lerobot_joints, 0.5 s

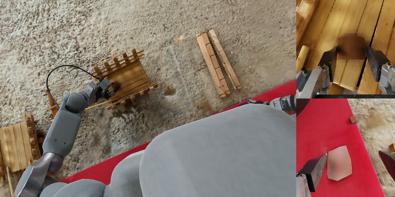R joints -92 4 -18 86 17 33 -15, 93 -407 115, 10 55 -83, 98 -18 0, 78. L joints 48 -52 17 -70 -14 11 35, 434 139 43, 28 -57 -77, -88 -47 3, 41. Camera 108 58 1191, 18 -6 -98, -31 -95 0
{"right_j1.pos": -91.5, "right_j2.pos": 3.5, "right_j3.pos": -18.1, "right_j4.pos": 86.2, "right_j5.pos": 16.7, "right_j6.pos": 32.9, "right_j7.pos": -15.3, "right_grip.pos": 77, "left_j1.pos": 47.7, "left_j2.pos": -51.7, "left_j3.pos": 16.7, "left_j4.pos": -69.6, "left_j5.pos": -13.7, "left_j6.pos": 11.1, "left_j7.pos": 35.1, "left_grip.pos": 41}

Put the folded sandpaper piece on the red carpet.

{"right_j1.pos": -91.5, "right_j2.pos": 3.5, "right_j3.pos": -18.1, "right_j4.pos": 86.2, "right_j5.pos": 16.6, "right_j6.pos": 32.9, "right_j7.pos": -15.3, "right_grip.pos": 77, "left_j1.pos": 47.7, "left_j2.pos": -51.7, "left_j3.pos": 16.7, "left_j4.pos": -69.6, "left_j5.pos": -13.7, "left_j6.pos": 11.1, "left_j7.pos": 35.1, "left_grip.pos": 35}
